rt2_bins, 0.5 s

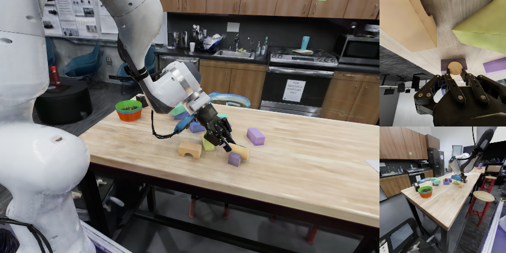R 486 -251 48, -4 -72 -69, 99 -10 4, 34. Camera -141 -401 478, 78 38 -49, 45 -89 2

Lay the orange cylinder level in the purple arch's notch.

0 128 128 128 127 128 128 111
